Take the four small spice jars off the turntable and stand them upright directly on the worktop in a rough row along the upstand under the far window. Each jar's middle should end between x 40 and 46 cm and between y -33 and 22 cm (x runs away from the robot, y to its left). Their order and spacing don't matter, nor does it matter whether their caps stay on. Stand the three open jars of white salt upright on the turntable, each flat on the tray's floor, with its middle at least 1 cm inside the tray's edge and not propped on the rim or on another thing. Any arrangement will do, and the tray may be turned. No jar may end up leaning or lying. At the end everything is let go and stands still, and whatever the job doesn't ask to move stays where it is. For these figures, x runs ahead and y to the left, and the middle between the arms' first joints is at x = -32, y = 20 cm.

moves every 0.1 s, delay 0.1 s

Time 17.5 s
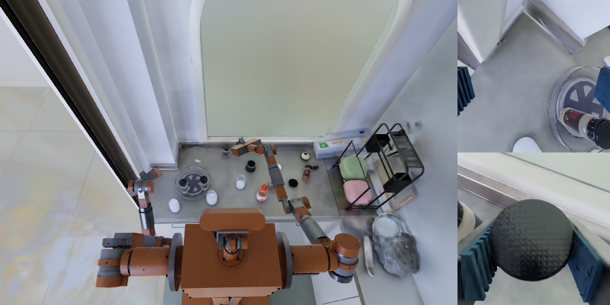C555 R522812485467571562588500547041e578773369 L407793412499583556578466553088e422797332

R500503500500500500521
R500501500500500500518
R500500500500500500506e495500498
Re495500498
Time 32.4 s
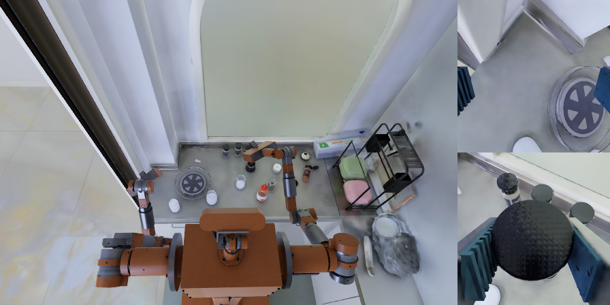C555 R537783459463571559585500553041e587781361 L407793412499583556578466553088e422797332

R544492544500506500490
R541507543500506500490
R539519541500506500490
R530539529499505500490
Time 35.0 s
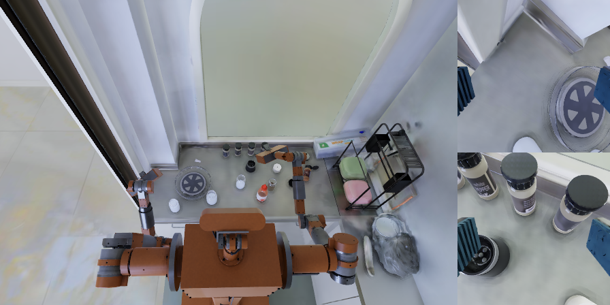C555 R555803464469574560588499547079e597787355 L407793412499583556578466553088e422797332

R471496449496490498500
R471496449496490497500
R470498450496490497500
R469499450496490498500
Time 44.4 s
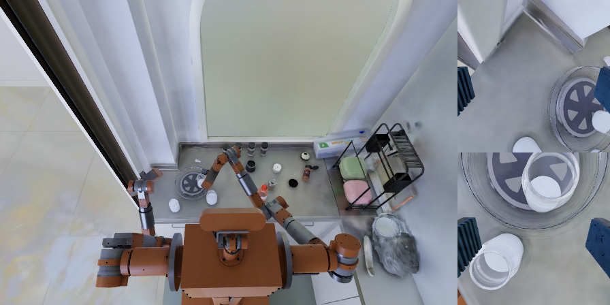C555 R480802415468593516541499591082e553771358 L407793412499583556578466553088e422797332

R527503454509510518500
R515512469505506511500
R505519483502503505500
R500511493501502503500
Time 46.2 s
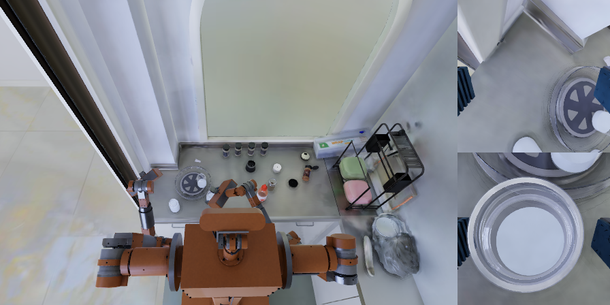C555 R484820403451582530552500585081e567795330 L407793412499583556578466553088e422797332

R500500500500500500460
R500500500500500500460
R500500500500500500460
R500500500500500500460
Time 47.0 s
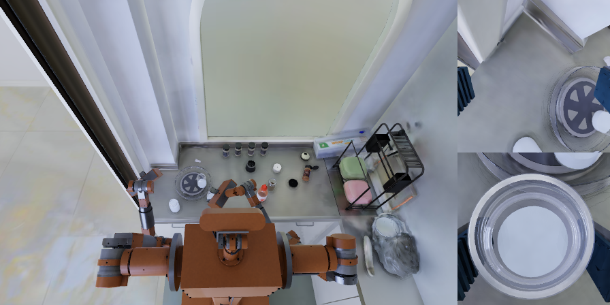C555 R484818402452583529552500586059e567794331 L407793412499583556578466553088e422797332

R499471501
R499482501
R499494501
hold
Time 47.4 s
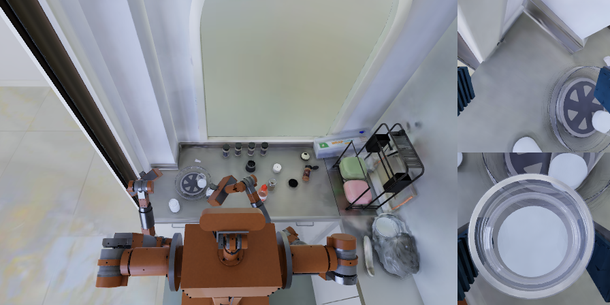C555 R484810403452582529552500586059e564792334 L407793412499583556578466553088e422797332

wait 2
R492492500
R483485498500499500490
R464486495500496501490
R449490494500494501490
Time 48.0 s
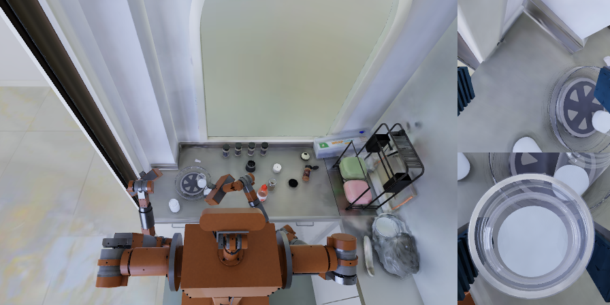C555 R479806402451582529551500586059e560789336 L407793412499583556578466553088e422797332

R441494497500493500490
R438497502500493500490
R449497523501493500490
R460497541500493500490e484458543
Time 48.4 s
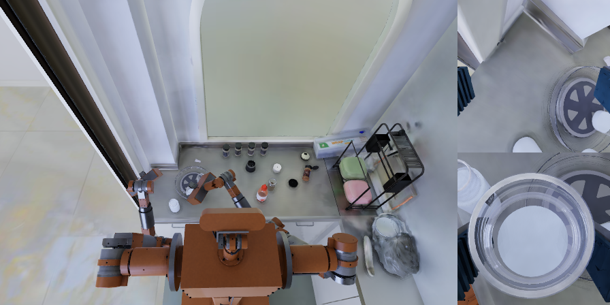C555 R454805403448582523542501591059e548779342 L407793412499583556578466553088e422797332

R477498555500493500490e492454549
R490502560501493499490
R495509551501495500490
R496517540500497500490
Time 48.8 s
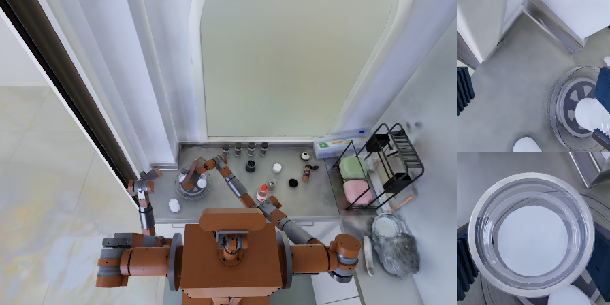C555 R445807427445582519532500595059e542761359 L407793412499583556578466553088e422797332

R498521521
R500520506
R499515500
R500511500
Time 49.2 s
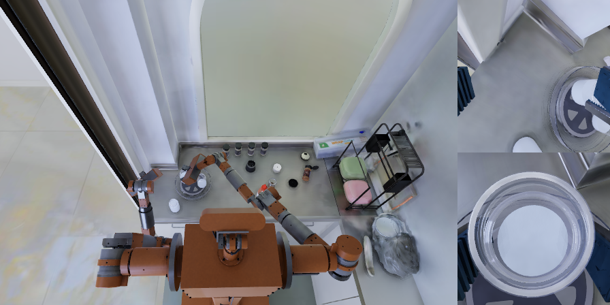C555 R444815432446582518531500595059e541753364 L407793412499583556578466553088e422797332

R500505500500500500518
R500503499500500500518
R500501500500500500514
hold
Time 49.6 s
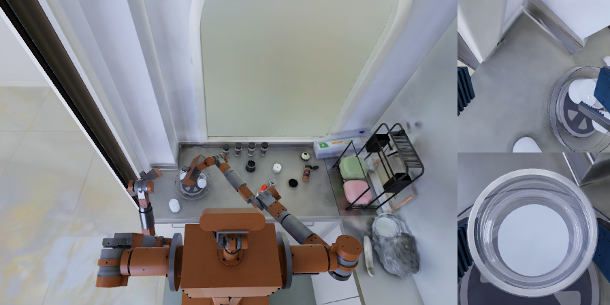C555 R444816432445582518531500595075e541753364 L407793412499583556578466553088e422797332

hold
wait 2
R505491498
R510482496
R515471487
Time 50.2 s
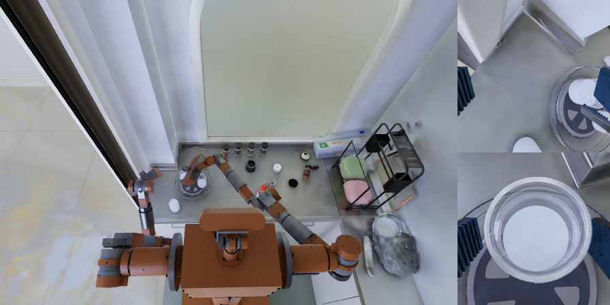C555 R445813431445582517531500595076e542756363 L407793412499583556578466553088e422797332

R519464478
R508471460503501506500
R496482446505502512500
R488497436504502514500
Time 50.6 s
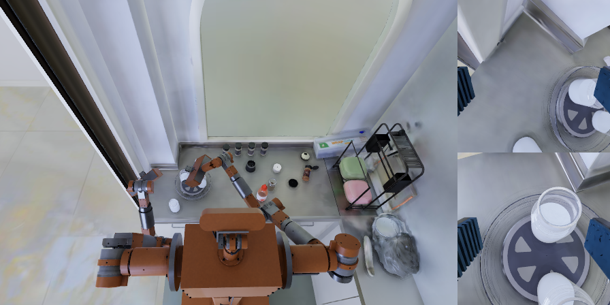C555 R450800419440578521532499595076e547770354 L407793412499583556578466553088e422797332

R483501437505503515500
R481508440504503514500
R480511445503502512500e511530444
R484516464502501507500e510517467
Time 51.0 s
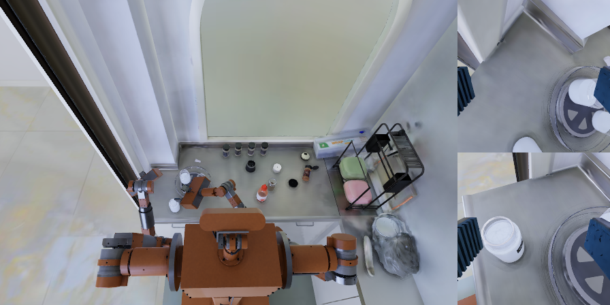C555 R443800394426561528536500593076e551788330 L407793412499583556578466553088e422797332

R487518481501500503500
R493510493
R499504498
hold
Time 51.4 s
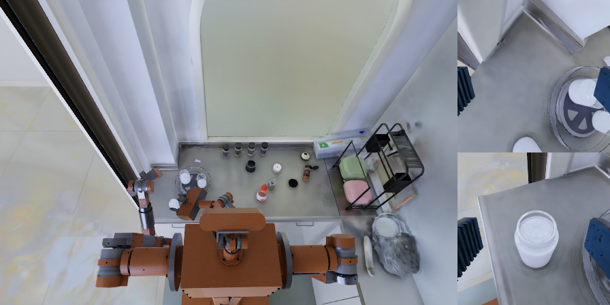C555 R438805387424558530536500593076e553792321 L407793412499583556578466553088e422797332

hold
R499508501
R499516503
R494524505
R489528506
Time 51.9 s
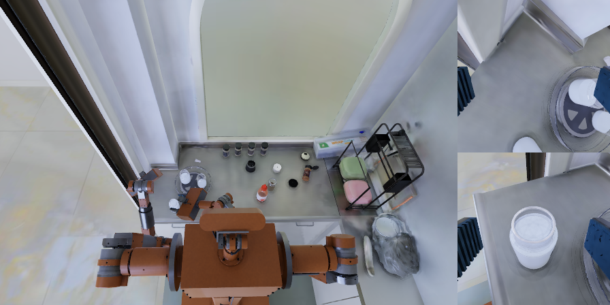C555 R438809388424557530537500593076e553792321 L407793412499583556578466553088e422797332

R489524505
R490519504
R492513503e501498509
R495510502e503499509
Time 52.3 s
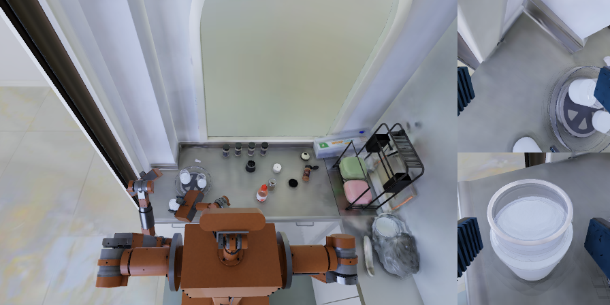C555 R433819390424558530537500593076e553791323 L407793412499583556578466553088e422797332

R497504502500500500460
R500502500500500500460
R500500500500500500460
R500500500500500500460
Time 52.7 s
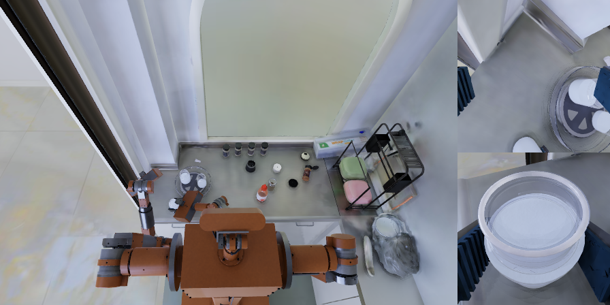C555 R432820390424557530536500593053e553791325 L407793412499583556578466553088e422797332

R500500500500500500460
R500501500500500500460
R500500500500500500460
R500489500
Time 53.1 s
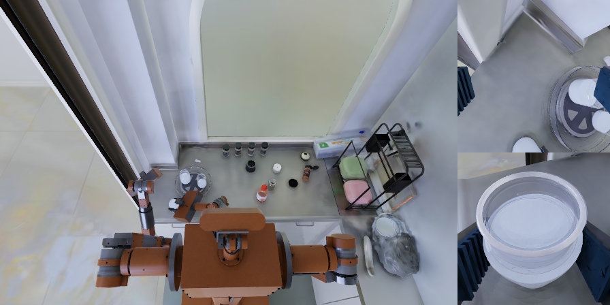C555 R432820390424557530536500593051e553791325 L407793412499583556578466553088e422797332

R500479500
R500473501
R499470501
R499482500
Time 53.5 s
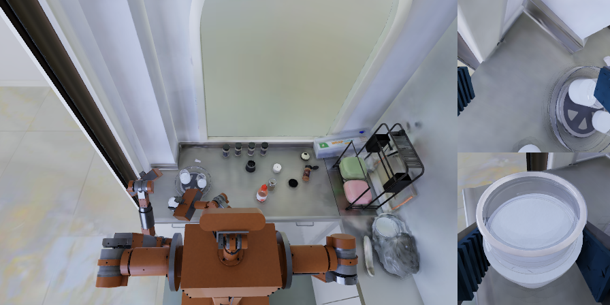C555 R433813390424558529536500593051e552790325 L407793412499583556578466553088e422797332

R499495500
Re503500504
hold
hold
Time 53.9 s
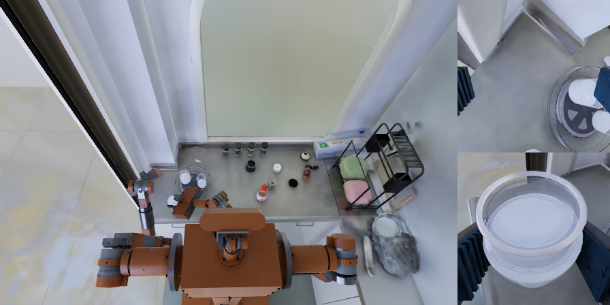C555 R432810390424558530536500593051e551790326 L407793412499583556578466553088e422797332

hold
hold
R504492505500503500490
R509485510500506500490
R519486523500513500490
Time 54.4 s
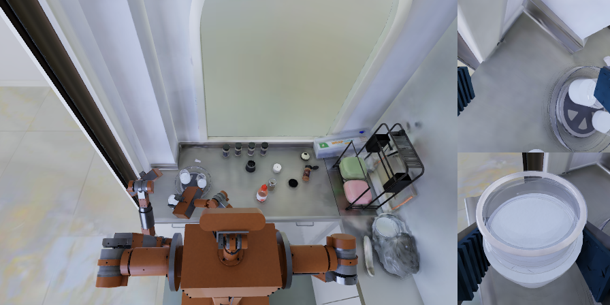C555 R434808391425558532539500592051e551790326 L407793412499583556578466553088e422797332

R527490534500519500490
R532498538500521501490e501502495
R533503540500522501490e501502496
R526514531500517500490
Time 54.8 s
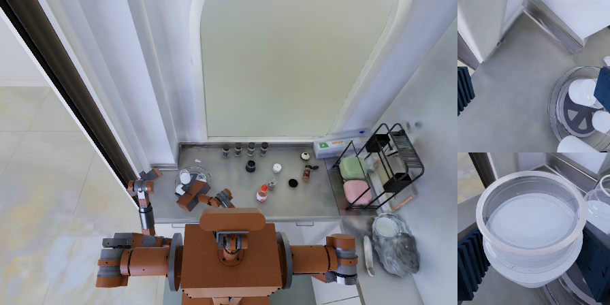C555 R445805406437558552563500578051e551790324 L407793412499583556578466553088e422797332

R517522520500510500490
R508522508500504500490
R503519502
R501514501
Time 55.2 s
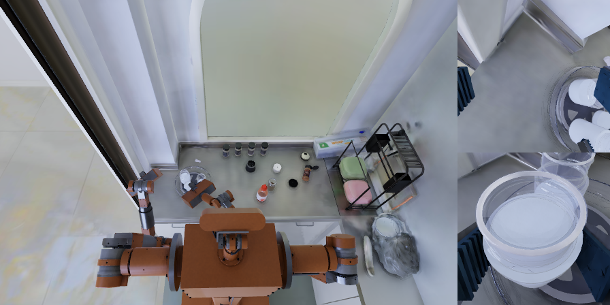C555 R452813414444558560573499568051e552791322 L407793412499583556578466553088e422797332

R500511501e507502506
R500506500500500500518e507501507
R500502500500500500518
R501501500500500500515
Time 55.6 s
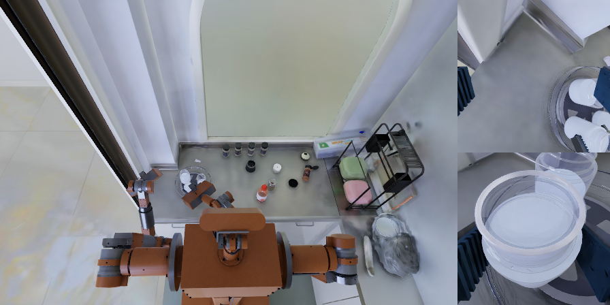C555 R451816414444557560573500568060e554792323 L407793412499583556578466553088e422797332

hold
hold
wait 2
R503493497
R506486493
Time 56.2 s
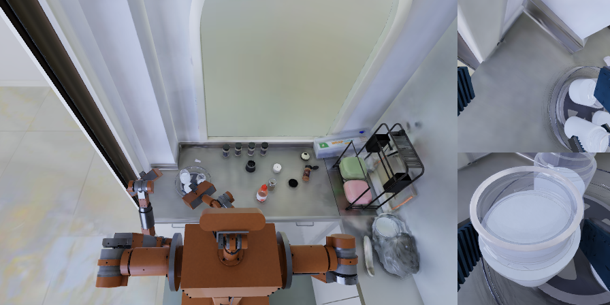C555 R452815414444557560573500568069e554792323 L407793412499583556578466553088e422797332

R510474488
R514466484
R515462483
R516462483
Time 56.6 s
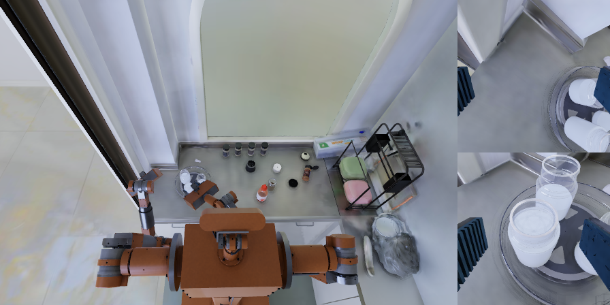C555 R457802408444557560573500569069e555793320 L407793412499583556578466553088e422797332

R512471487
R507479491
R504490495e503500505
R501497499e503500506
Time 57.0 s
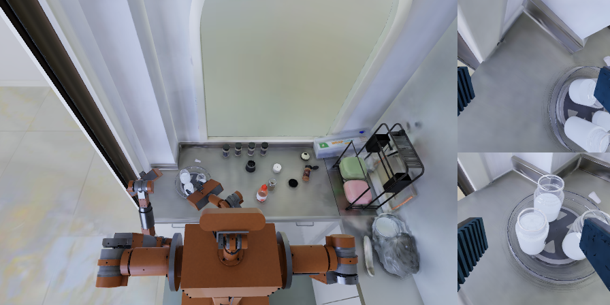C555 R461792404444557560573500568069e555793319 L407793412499583556578466553088e422797332

hold
hold
hold
hold
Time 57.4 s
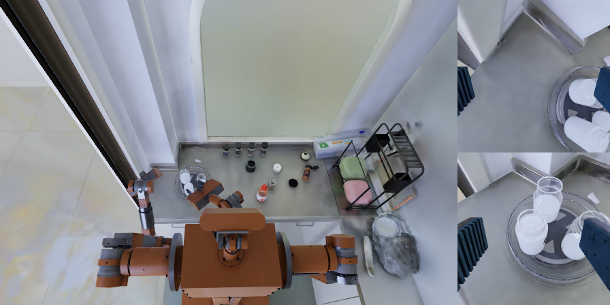C555 R461793404444557560573500568069e555793320 L407793412499583556578466553088e422797332

hold
hold
hold
hold
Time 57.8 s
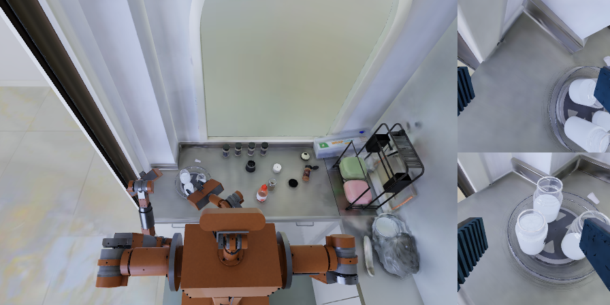C555 R461793404444557560573500568069e555793320 L407793412499583556578466553088e422797332

hold
hold
hold
hold
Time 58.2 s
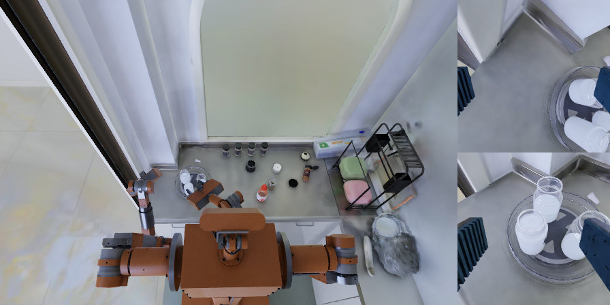C555 R461793404444557560573500568069e555793320 L407793412499583556578466553088e422797332

hold
hold
hold
hold
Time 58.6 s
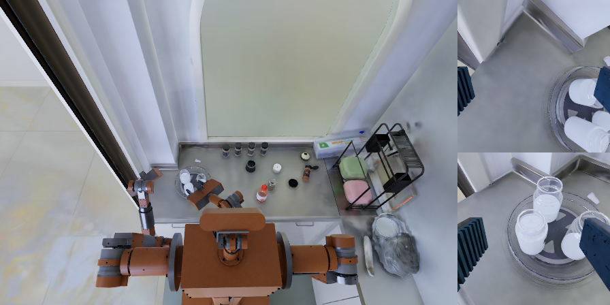C555 R461793404444557560573500568069e555793320 L407793412499583556578466553088e422797332

done
